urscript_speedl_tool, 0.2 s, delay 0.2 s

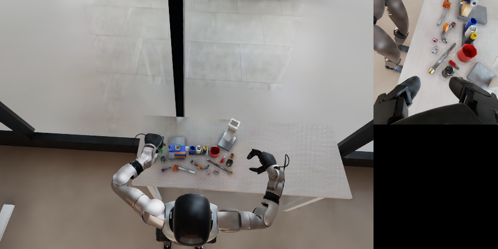R 321 1064 369, -64 77 4, -13 -16 98, 41, tips -13 58 129, -14 107 127, -47 42 59. L -139 1096 459, 9 99 -6, 35 3 94, 12, tips 5 74 122, 6 93 128, 45 42 56. Camera 1254, 1 88 48, 100 -1 0

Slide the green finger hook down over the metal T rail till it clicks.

speedl(in_tool([0.000, 0.000, 0.000, 0.00, 0.00, 0.00]), a=5) # right
rq_move(150) # right
set_thumb([0.000, 0.000, 0.000]) # right
set_index([0.000, 0.000, 0.000]) # right
set_middle([0.000, 0.000, 0.000]) # right
speedl(in_tool([-0.053, 0.047, 0.013, -0.04, 0.03, -0.34]), a=5) # left
rq_move(255) # left
set_thumb([0.000, 0.000, 0.000]) # left
set_index([0.000, 0.000, 0.000]) # left
set_middle([0.000, 0.000, 0.000]) # left
